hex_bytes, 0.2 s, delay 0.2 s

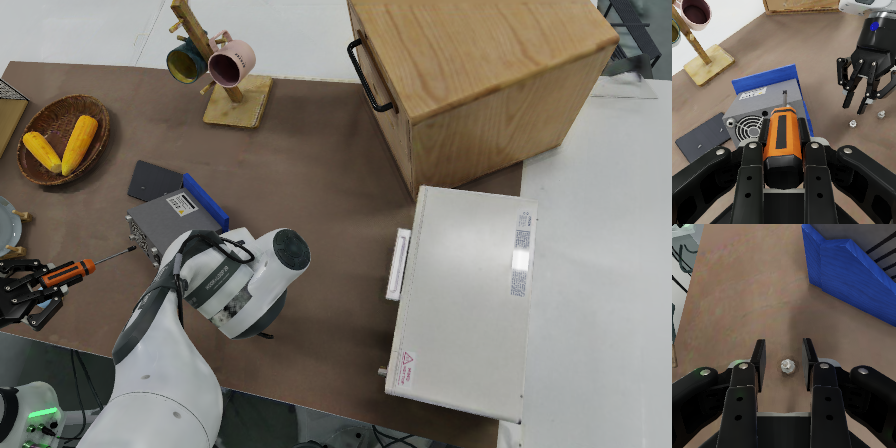R -418 852 182, -69 72 -5, 15 21 97, 31. L -600 652 191, 62 54 57, 56 20 -80, 26. Camera 924, -17 92 35, 98 18 0

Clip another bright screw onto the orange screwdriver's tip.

7D880982E80580E758A568018078078078077FFFFF
